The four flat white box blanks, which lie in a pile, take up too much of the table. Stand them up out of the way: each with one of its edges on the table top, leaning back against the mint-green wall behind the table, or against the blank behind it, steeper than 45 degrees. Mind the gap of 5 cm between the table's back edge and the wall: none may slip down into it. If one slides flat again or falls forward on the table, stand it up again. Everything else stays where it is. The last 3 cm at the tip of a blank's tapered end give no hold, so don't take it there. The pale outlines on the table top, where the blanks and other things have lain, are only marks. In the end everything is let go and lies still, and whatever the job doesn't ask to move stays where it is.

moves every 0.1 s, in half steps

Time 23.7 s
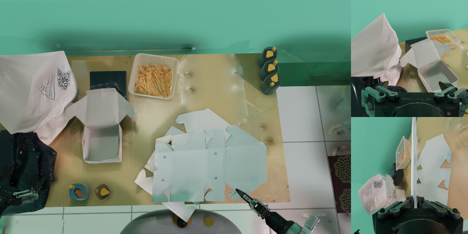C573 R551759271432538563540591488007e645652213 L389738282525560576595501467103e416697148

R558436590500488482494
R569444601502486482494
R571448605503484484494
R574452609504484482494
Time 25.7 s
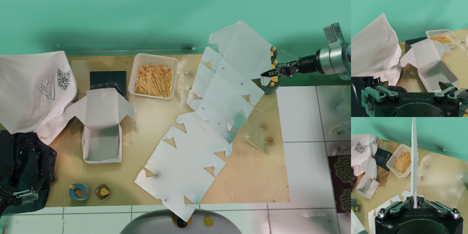C573 R565720354436575514570550552007e627626262 L389738282525560576595501467103e416697148

R495404616538462461495
R471480548522464474494
R455484530524460478494
R448480523530460481494
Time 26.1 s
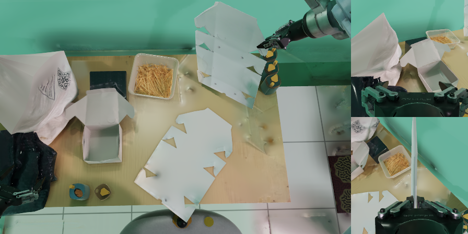C573 R560707371450585516557518580007e611614274 L389738282525560576595501467103e416697148

R455490506530460483494
R456498498530458485494e490478497
R467508493531458489494
R478514494531458491494
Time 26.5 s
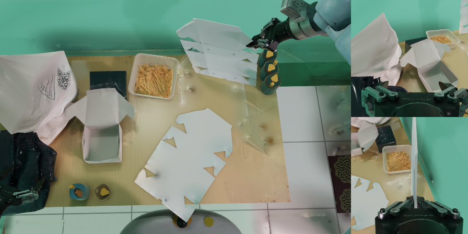C573 R552706372455586521529492595007e609610274 L389738282525560576595501467103e416697148

R504528500528460499494
R523538512526462504494
R546548520517474510494
R552544525511482511494e519570516
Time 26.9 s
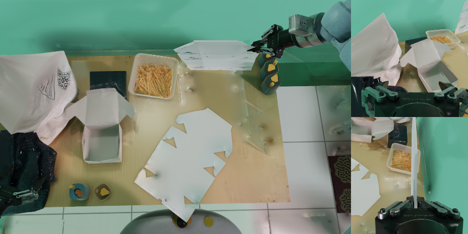C573 R555714372445581522500474597007e612617275 L389738282525560576595501467103e416697148

R558540529505488513494e512574519
R555536533503494516494
R551530531503498512494
R542524522501500510494
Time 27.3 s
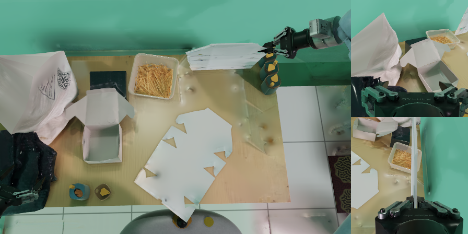C573 R564721376436575518496473596007e613630278 L389738282525560576595501467103e416697148

R521510516501502506494
R511504511
R503498508
R501498506
R501496506
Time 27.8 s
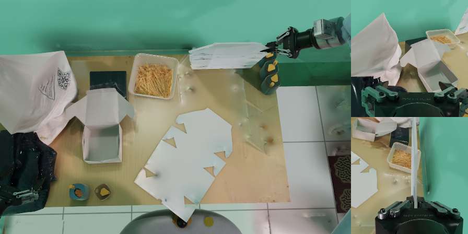C573 R566722377435574519497473596007e613633279 L389738282525560576595501467103e416697148

R501498506
R502498504
R502498504
hold
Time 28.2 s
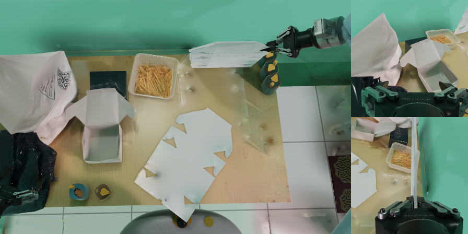C573 R566722377435574519497472596007e613633279 L389738282525560576595501467103e416697148

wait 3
R499504506498500500494
R499508510496500500494
R499510514494498499494
R502506518492500499494
